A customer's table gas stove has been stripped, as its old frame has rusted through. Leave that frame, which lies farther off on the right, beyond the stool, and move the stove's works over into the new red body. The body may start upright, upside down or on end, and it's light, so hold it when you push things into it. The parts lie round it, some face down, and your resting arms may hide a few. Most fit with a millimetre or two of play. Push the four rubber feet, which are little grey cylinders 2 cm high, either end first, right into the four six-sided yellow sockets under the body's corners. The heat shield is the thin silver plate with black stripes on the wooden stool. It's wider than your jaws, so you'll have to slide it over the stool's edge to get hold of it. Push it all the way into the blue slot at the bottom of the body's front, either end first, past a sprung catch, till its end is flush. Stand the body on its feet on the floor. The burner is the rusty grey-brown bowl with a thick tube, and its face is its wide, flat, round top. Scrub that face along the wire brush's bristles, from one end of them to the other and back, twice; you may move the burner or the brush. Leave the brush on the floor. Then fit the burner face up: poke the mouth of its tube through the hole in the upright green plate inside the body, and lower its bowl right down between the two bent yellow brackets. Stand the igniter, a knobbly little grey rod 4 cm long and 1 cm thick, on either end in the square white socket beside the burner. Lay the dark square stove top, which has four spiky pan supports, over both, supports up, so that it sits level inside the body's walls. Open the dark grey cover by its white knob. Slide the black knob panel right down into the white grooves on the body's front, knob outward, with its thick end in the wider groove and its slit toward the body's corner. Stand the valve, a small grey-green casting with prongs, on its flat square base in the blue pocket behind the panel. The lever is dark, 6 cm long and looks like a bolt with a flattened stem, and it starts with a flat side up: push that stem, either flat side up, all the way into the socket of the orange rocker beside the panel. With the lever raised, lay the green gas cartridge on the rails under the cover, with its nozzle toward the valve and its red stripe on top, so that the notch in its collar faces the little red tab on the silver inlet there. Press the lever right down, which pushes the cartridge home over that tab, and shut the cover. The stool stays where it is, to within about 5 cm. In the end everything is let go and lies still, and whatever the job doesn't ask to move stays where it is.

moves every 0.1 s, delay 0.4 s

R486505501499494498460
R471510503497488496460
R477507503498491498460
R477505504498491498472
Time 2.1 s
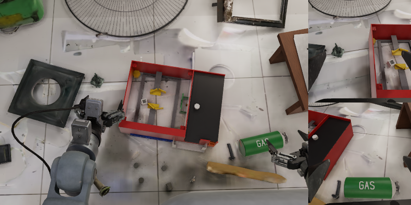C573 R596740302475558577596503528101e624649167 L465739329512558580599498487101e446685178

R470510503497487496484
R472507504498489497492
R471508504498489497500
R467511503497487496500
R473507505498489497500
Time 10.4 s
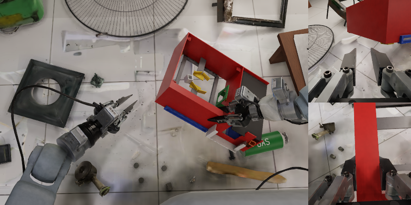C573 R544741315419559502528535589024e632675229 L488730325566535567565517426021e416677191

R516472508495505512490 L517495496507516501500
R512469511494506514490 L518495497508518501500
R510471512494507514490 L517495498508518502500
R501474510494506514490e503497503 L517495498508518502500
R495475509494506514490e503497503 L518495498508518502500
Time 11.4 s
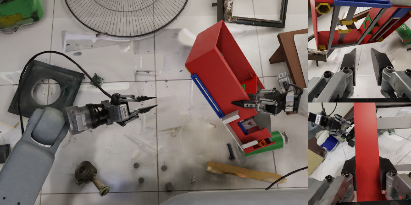C573 R556720321404524511525565572024e636671228 L505724320592526529517540410021e411680214

R474480505494505514490
R472480505494505515490
R473478505494505516490
R477478507495506515490e488510495
R481479506496505512490e493506497
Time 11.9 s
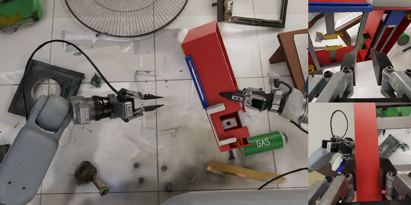C573 R545714325403504522517579560024e631676227 L509723320595526519506545411021e412681221

R484482503497503509490
R489485501499501507490 Le505504498
R492485502500501506490 Le505504498
R493485504500502506490e500500502
R492485503499502507490e501499503
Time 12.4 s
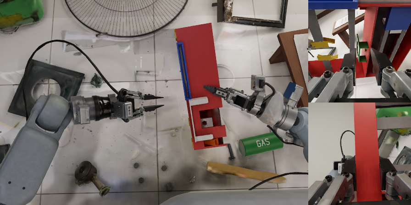C573 R534709328406487532505587549024e625681224 L509723320595526519506544411021e412682221

R491485501500501506490
R492484503500501506490
R492483504500502506490
R493485502500501505490
R496486501501501504490e503498503
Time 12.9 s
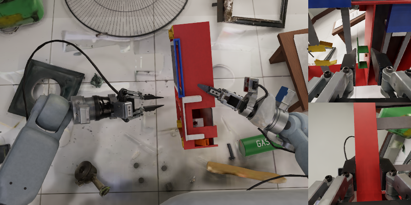C573 R530708328408482536500589545024e623683223 L509723320595526519506544411021e413682221

R499487502502500503490e505497505
R499488501
R500487503502500502490
R500488503502500502490
R500488502502500503490
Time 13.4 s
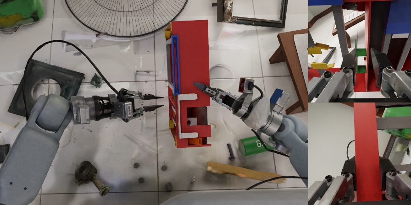C573 R528707329410478539496590543024e621684222 L509723320595526519506544411021e414682221

R500487502502500503490
R500488502
R500488502
R500488502
R500488502
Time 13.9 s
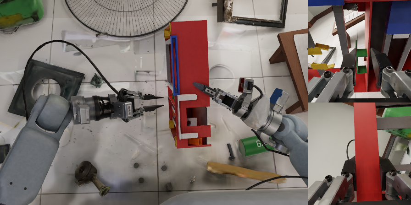C573 R527707329410478538496590543024e622683223 L509723320595526519506544411021e414682221

R500488502
R500489502
R500492502
R500496502
R500498501
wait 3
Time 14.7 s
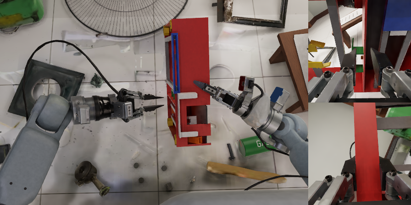C573 R527704329411476538495590544024e622684223 L509723320595526519506544411021e414683221

L513506503
L524510505
L527509504499501499500
L520506504
L516505505
L515503504
L512502503
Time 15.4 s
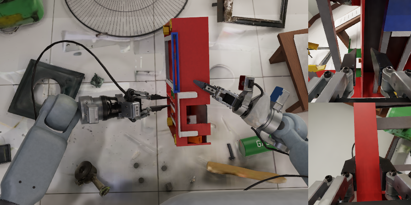C573 R527703329411476538494589544024e622684223 L515726321595526519505544410021e417685222

L509502503
L508502503
L508501502
L508501502
L508501502
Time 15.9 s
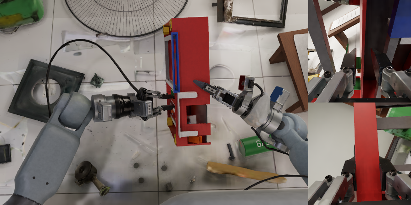C573 R527703329411476538494589544024e622684223 L522729322595526518505544410021e422688225

L505501502
L502500502500500500480
L501499502501500500480
L501499501501500500488
hold
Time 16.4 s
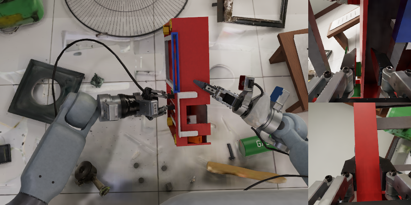C573 R527703329411476538494589544024e622684223 L525730323595526518505544410021e424689226

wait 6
R500500500500500500523
R500500500500500500523
R500500499500500500520
R499505498499500499506 L500495502
R499506498 L500494504
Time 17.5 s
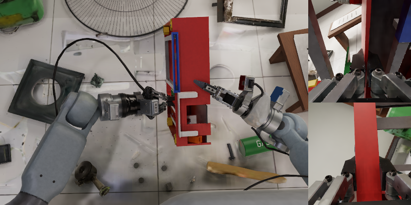C573 R527703329411475538494589544025e622684223 L526729323595526518505544410003e424689226

R499507498 L500494504
R499507498 L500494504
R499507498 L500494504
R499507497 L500494504
R500507497 L500495504
R500506498 L500495503
R500506498 L500497502
R500506498 L500497501
R500506498 L500497501
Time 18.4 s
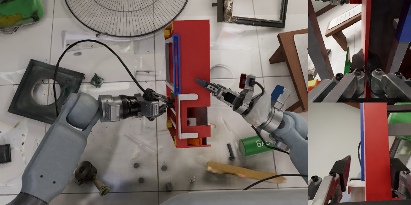C573 R527701330411474538494589546046e622684224 L526731322595527517504543410003e424689226

R500506498 L500498501
R500506498 L500498501
R500504498 L500498501
R500503499 L500498501
R500502499 L500498501
R499502499
R499502499
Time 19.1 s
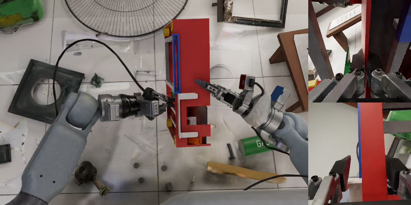C573 R528702330411475538494589545046e622684223 L526730323595527518504544410003e424689226

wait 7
R514504495
R527508490
R528510491
R527509492
R531508489500500498500
R529510491e516486497
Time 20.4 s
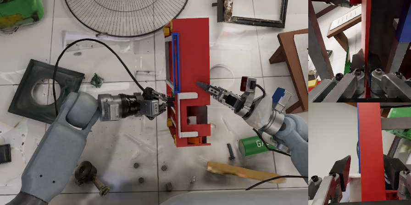C573 R530703328411475537493589545046e623683222 L526730323595526518505544410003e424689226

R529511492501502492500 L497504500502503505498
R529514490501502486500 L494508501505506509498
R528512491501502483500 L493510501507508512498
R522508493501502483500 L494510500507509512498
R518507493501502483500 L494510499506509513498
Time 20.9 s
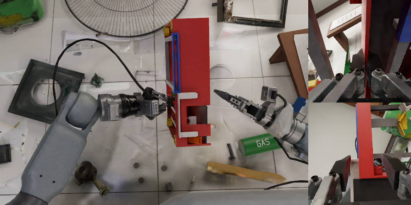C573 R544708322410478538497589545046e630676219 L525730323595527518504544411003e424689227

R518507493501502483500 L493510500507508513498
R518507493501501483500 L493510501507508513498
R518507493501501483500 L493510500506508513498
R518507494501502483500 L493510501506508512498
R517508493501502482500 L493510501507508512498
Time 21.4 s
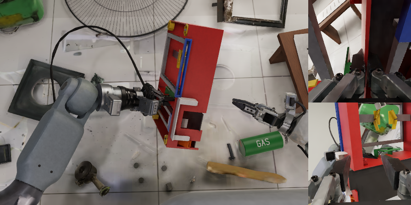C573 R557716319409506542526586544046e642662214 L521735324589544509482553417003e421687233

R517508493501501482500 L492511500507508513498
R517507493501501483500 L492510500507508513498
R509502495501501491500e506481497 L492511501507508513498e495492515
R500498497e500497496 L492512502506508513498e495492516
R499498500 L492513502506508513498
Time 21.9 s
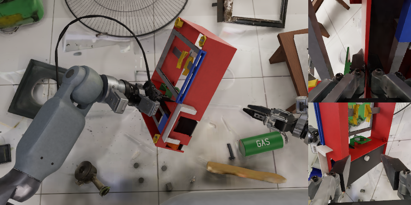C573 R567722316418534546554572543046e651645210 L517740324578562504459556428003e419684240

R500498501 L492513502507508513498
L492515501507508513498
L494515500507508512498
R499498501 L494516501506508512498
R499498501 L493517501506507513498
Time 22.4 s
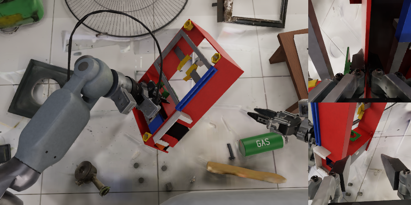C573 R570724314423543547562565543046e653637210 L513745325563578502437553442003e418681246

R500499501 L493519502507507513498e500495513
L493520501507507513498e499494513
L491519502507508513498
L490519503507507513498
L492520502507507513498
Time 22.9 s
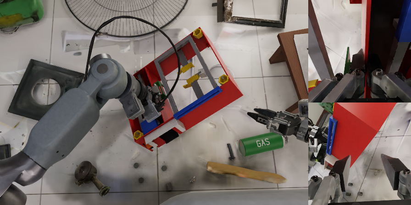C573 R570723314423543547562565543046e653637210 L509753325545589505420543459003e419681250

L491521501506507513498
L490521502506507513498e505498511
L490521504507507514498e505497512
L490519504507507513498
L492516503506506510498
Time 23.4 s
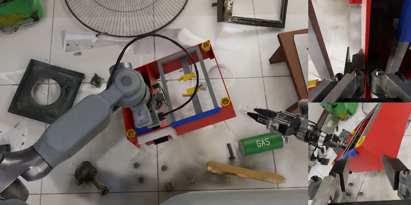C573 R570723314423543547562565543046e653638210 L505762326526596511407528476003e420680255

L492513503505504509498
L494508503503501506498
L496506503503501505498
L493507505504502505498
L492508504504502506498e502498506
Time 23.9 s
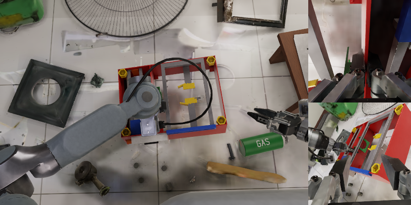C573 R570723314423542547562565543046e653638210 L502771326510598519401512490003e423680259

L493508504503502506498e503498507
L493507505504502506498
L494506505503501505498
L495504503502500503498
L496501504
